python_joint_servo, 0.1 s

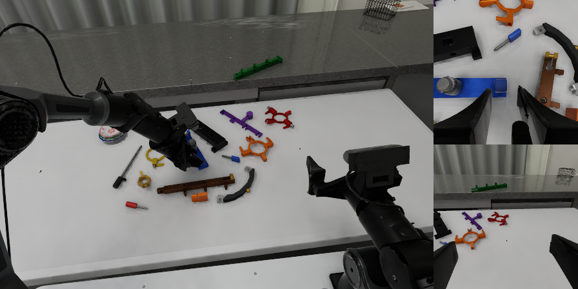R joints 1 1 1 -2 12 3, 185 -280 168, 98 2 -20, 2 -100 2, 100. L joints -32 109 -67 -53 32 79, 336 -3 52, 19 -58 -79, -94 -33 2, 30. Camera -172 -31 582, 72 -4 -70, -9 -99 -4
right.servo_j([0.026, 0.013, 0.025, -0.042, 0.206, 0.048])
right.gripper.move(0.100)
left.servo_j([-0.564, 1.901, -1.164, -0.930, 0.566, 1.388])
left.gripper.move(0.030)

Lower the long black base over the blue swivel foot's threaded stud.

left.servo_j([-0.581, 1.947, -1.178, -0.961, 0.513, 1.415])
left.gripper.move(0.029)
